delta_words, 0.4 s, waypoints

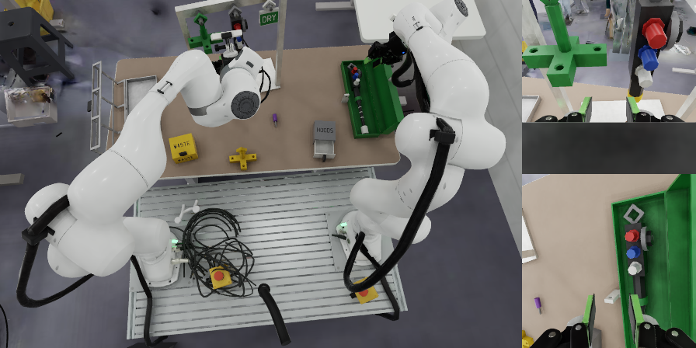R 419 949 809, -44 88 19, 89 45 -4, 40. L -113 770 672, -21 51 84, 97 2 23, 43. Camera 1127, -1 94 34, 100 1 0

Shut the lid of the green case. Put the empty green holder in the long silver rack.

R right 40 up 15 away 15 tipaway 1 cw 3 tipleft 17 close 1 L left 37 up 31 near 9 tipnear 16 ccw 1 tipright 5 open 1
